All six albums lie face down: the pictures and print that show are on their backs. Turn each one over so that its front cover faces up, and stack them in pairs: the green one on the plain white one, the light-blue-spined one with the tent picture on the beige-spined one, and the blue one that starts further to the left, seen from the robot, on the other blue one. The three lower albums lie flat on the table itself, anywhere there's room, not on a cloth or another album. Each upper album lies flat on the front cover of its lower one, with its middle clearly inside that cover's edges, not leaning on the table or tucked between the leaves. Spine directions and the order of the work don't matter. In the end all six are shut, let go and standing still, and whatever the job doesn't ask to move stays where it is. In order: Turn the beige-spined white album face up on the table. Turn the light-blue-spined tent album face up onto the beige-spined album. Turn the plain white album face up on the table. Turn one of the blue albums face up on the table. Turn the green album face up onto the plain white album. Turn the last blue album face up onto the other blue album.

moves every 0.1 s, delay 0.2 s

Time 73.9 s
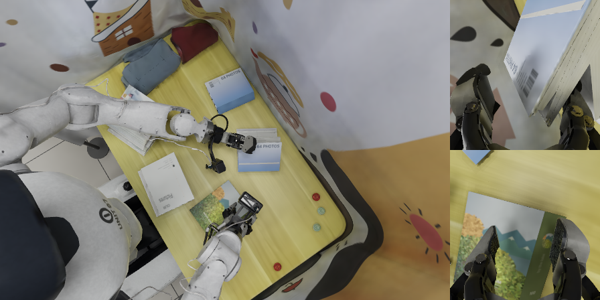C581 R517752237532583545578504437062e460711138 L527754292591536478469592522073e395700311

R470504483499504502500 L495508503500500500486
R471504484499504502500 L494510502499499501474
R468505483499504502500 L493513501498499502475
R470504484499504502500 L491516500497499503484
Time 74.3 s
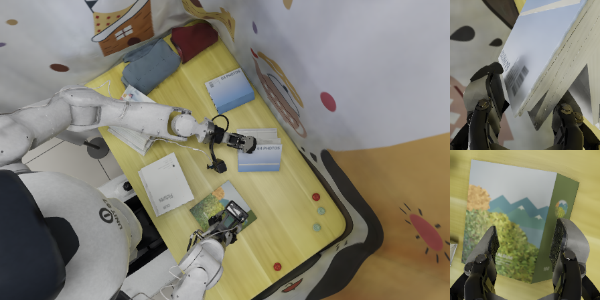C581 R506754230533585541573505432062e452707131 L527754293592533479471593521041e396701310

R470505483499504503500 L491516497493498505477
R469504482499505503500 L497505499490496504480
R470504483499505503500 L500501500491496503490
R469504484499506503500 L497496500490496505490
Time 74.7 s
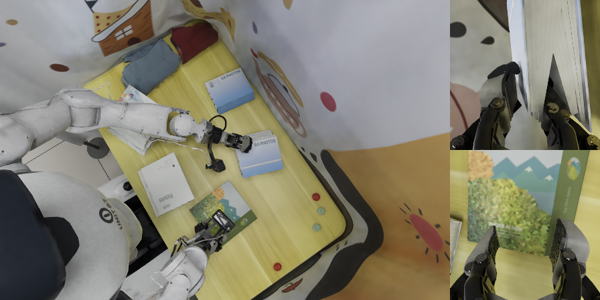C581 R494755223533586538568506427062e443703124 L526758293591535479467594512011e395702309

R468505483498508504500 L497489500488495507490
R470504485498507504500 L497488500490496506491
R484501493500503502500 L498486500488495504492
R495500499 L499483501484493504492
